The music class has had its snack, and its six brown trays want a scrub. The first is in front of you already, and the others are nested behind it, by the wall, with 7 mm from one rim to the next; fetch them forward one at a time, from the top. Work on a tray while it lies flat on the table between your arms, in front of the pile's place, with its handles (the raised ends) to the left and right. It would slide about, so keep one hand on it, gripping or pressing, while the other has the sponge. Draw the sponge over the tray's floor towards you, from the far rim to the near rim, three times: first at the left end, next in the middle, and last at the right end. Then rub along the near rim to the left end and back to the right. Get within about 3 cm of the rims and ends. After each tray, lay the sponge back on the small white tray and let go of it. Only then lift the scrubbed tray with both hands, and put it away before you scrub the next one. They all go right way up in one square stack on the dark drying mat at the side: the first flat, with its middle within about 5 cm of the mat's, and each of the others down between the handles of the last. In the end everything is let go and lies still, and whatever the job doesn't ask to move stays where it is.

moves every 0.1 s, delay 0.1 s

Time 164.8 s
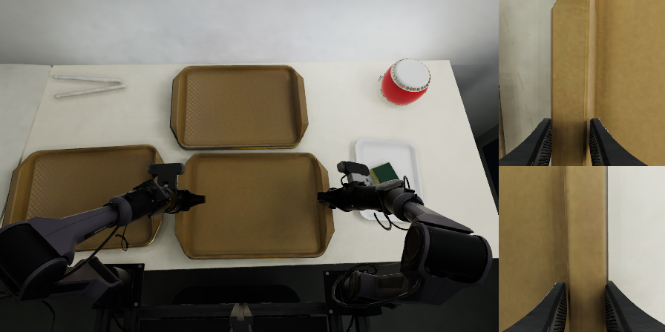C569 R557719312458588522590543501025 L455719308510596526599490502027

R501498504 L499499500
R502499503
R502499503
R502499502
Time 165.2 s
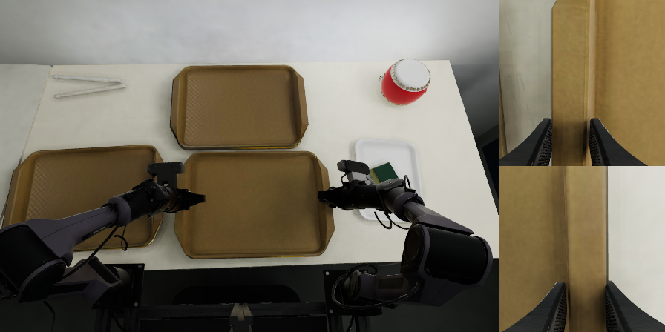C569 R557718313458588523590543502025 L455719308510596526599489502027

R501500502
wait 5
R491491500 L488491499
R480481499 L478481498
R468483498 L466483496
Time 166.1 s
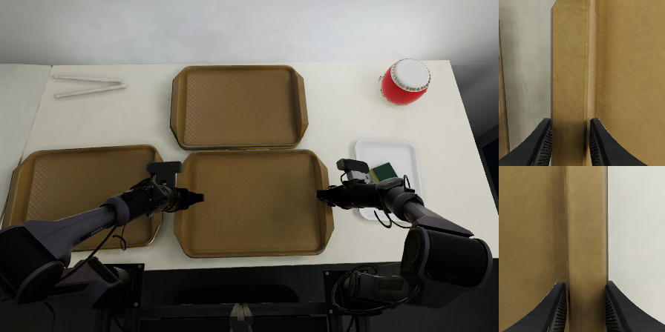C569 R554715314458587524590543503025 L452716309510596527599489503027

R462490496 L460491494
R460497495498500500490 L457498494
R459500495 L457501495
R459501496 L457502496
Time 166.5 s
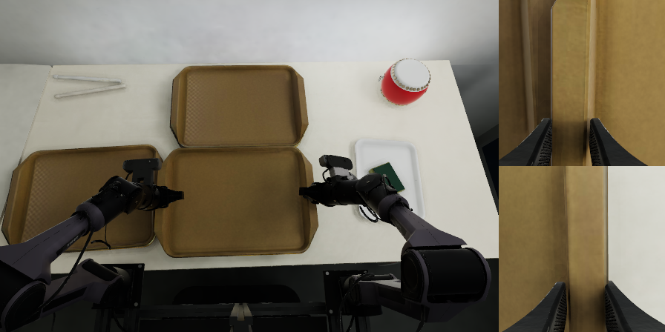C569 R541712314458588524591542504025 L439713308510596526599489504027

R459502495 L457502496
R459503495498500500490 L456502496
R459504494497500500490 L456503495
R459504493496500500490 L456503496
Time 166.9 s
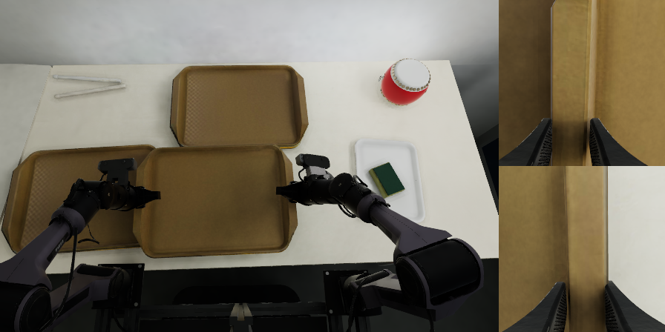C569 R527711314458587526591542506025 L425713307511596525599487506027

R459504493496501500490 L456502498502502501490
R459504492495502500490 L456501500502502502490
R459505492495502500490 L456501501502503502490
R459505491494503500490 L455501503502503502490
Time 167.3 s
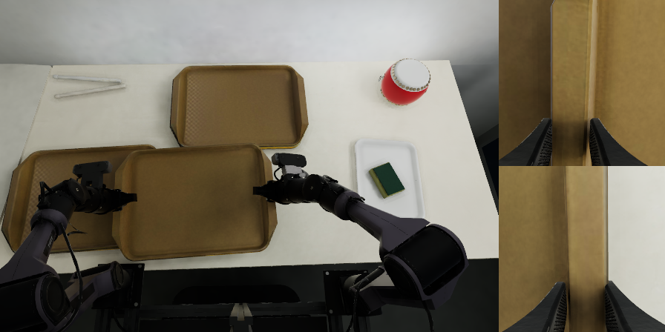C569 R513711315458587525591541509025 L411714305512596523599486508027

R458505492495503500490 L454499505503503503490
R459504492495503500490 L454499505503503503490
R459504492494503500490 L454499505503503503490
R459505491494503500490 L453499504503503503490
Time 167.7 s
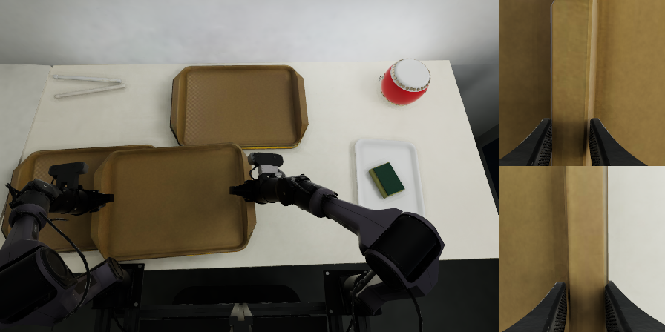C569 R498711315458587526591541510025 L396714305512596524599485509027

R459504490494503499490 L453499504503504503490
R459504489494504499490 L453499504502504503490
R460504489494504499490 L453499504502504503490
R460504490493504499490 L454500504502504503490
